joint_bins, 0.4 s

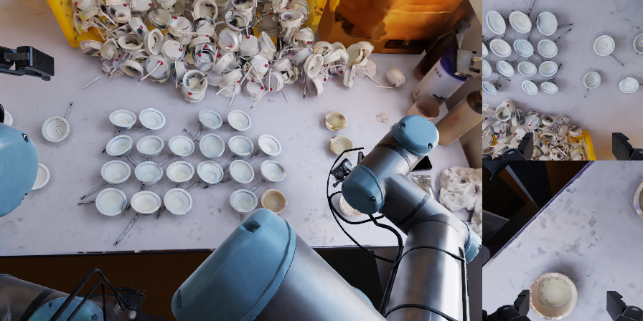R joints 42 -109 145 -126 -90 -2, 286 -358 77, 0 0 -100, 71 70 0, 87. L joints 73 -125 112 -103 -81 -15, 379 307 416, 47 2 -88, -1 100 2, 88. Camera 1 3 861, 44 -10 -89, -5 -100 8

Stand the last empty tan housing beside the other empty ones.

197 126 132 126 128 202 254 128 128 128 128 128 128 255
